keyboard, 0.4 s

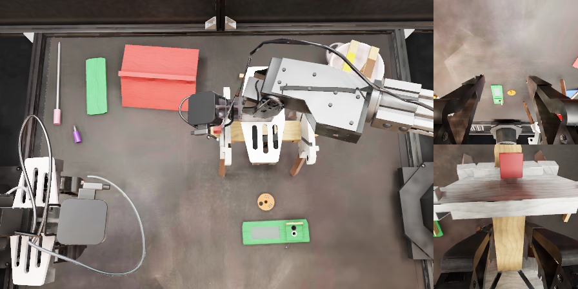R 67 564 143, 0 100 0, -1 0 100, 36. L -202 494 -8, 30 95 0, -1 0 100, 51. Camera 705, -1 98 20, 100 1 0

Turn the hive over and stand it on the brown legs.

R> f4 w1 x36
